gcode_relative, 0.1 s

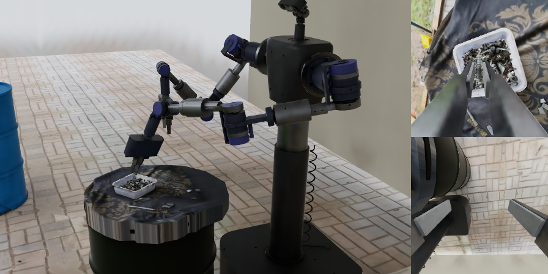R 415 -480 124, -1 0 -100, -3 -100 0, 90. L 669 -70 101, 33 -24 -91, -91 -35 -23, 12. Camera 974 1681 889, -32 -88 -34, -94 34 0

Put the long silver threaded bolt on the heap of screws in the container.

T2 G91 G1 X0.6 Y0.2 Z-4.5 A0.0 B0.0 C0.0 S0.0
